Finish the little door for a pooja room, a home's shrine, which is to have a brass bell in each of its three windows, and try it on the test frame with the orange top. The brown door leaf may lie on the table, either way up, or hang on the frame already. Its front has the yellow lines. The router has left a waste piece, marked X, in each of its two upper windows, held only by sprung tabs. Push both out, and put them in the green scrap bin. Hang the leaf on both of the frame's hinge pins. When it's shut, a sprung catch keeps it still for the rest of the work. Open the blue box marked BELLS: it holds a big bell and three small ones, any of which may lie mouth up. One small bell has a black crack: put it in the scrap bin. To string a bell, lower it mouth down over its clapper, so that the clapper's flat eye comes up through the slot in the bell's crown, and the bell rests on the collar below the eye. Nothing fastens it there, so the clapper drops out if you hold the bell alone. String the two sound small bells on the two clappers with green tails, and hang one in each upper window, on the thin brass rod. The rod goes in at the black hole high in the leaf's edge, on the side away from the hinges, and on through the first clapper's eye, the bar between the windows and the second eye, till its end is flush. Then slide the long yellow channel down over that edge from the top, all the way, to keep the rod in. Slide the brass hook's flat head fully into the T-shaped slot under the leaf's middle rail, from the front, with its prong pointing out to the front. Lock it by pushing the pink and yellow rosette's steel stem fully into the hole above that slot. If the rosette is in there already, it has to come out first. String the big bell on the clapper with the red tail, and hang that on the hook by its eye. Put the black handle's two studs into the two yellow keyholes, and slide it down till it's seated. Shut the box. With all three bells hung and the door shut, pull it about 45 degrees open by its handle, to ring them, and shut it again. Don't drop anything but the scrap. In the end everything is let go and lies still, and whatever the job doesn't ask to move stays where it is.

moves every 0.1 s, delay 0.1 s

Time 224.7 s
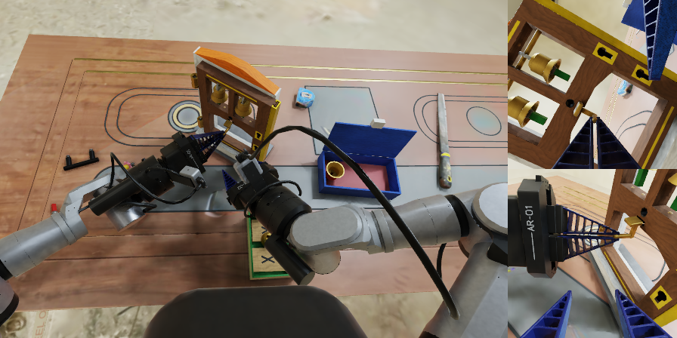C564 R502652322446539574577487563049e597590269 L498646340582489556536586465006e402630250

L502499504
L501499502
hold
hold
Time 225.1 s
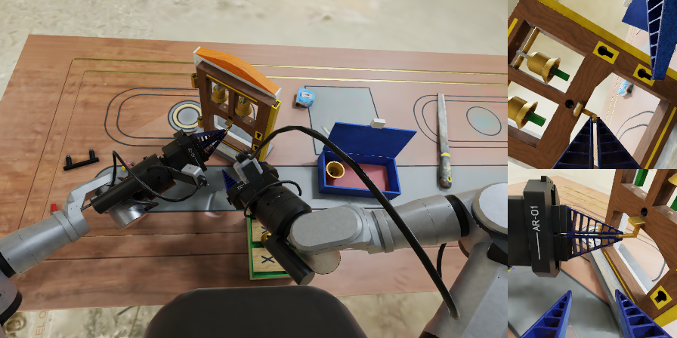C564 R502652322446539574577487563049e597590269 L498645341582489556536586465006e403630251

hold
L502500503
L503500506
L503499506499500501495
L503499505
L503499506
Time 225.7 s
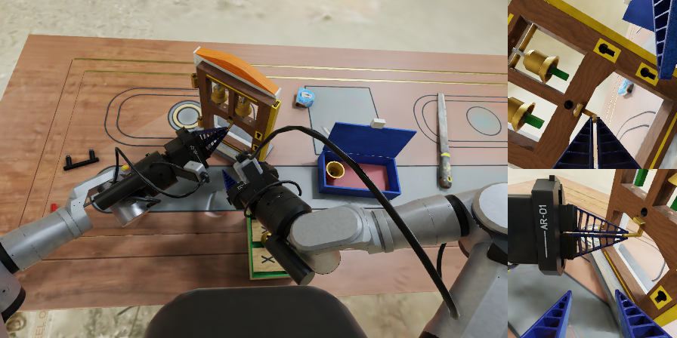C564 R502652322446539574577487563049e597590269 L499645343582490556535586464006e404630252

L503500506
L502500503
hold
hold
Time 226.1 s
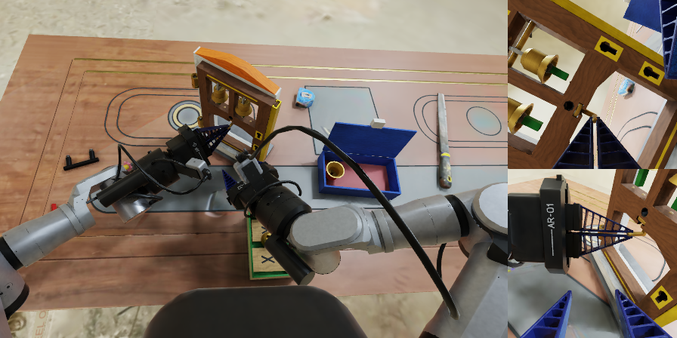C564 R502652322446539574577487563049e597590269 L500645345582490556535586464006e405630254

hold
L500500501500500500514
L500500501500500500509
L500499500500500500505
hold
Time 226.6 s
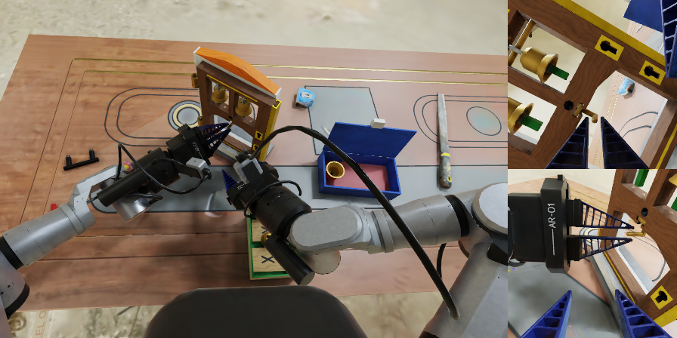C564 R502652322446539574577487563049e597590269 L500645345582490556535586464015e405630254

hold
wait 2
L487502493499499500500
L474505485498498499500
L478505487
